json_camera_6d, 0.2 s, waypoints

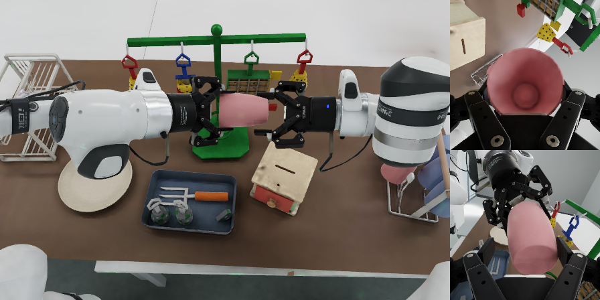R 68 -79 645, -97 -4 22, 10 -95 30, 84. L 13 -88 657, 77 -12 62, 4 -97 -24, 77. Camera 856, 0 -52 -85
{"right": {"position": [0.068, -0.079, 0.645], "rotation": [-0.198, -0.318, -0.927, 0.104, -0.947, 0.303], "gripper": 0.084}, "left": {"position": [0.013, -0.088, 0.657], "rotation": [-0.632, -0.205, 0.748, 0.037, -0.971, -0.235], "gripper": 0.077}}

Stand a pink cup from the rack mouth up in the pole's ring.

{"right": {"position": [0.072, -0.082, 0.649], "rotation": [-0.207, -0.323, -0.924, 0.110, -0.946, 0.306], "gripper": 0.084}, "left": {"position": [0.012, -0.086, 0.659], "rotation": [-0.635, -0.208, 0.744, 0.044, -0.971, -0.234], "gripper": 0.038}}
